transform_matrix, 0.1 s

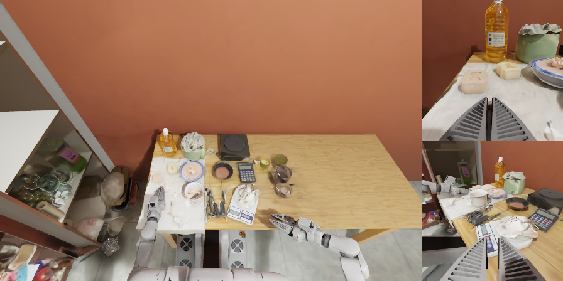R 312 -321 176, 51 72 -47, 82 -57 0, 19. L 548 342 14, 95 3 -31, 3 -100 0, 7. Camera -44 -5 1241, 64 2 -77, 2 -100 0
right matrix: 0.267 0.819 0.507 0.312 0.383 -0.574 0.724 -0.321 0.884 0.001 -0.467 0.176; gripper: 0.019
left matrix: 0.306 0.030 0.951 0.548 0.010 -1.000 0.028 0.342 0.952 0.001 -0.306 0.014; gripper: 0.007

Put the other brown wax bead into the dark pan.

right matrix: 0.268 0.819 0.507 0.312 0.384 -0.573 0.724 -0.321 0.884 0.001 -0.468 0.175; gripper: 0.020
left matrix: 0.323 0.022 0.946 0.549 0.008 -1.000 0.020 0.343 0.946 0.001 -0.323 0.021; gripper: 0.004
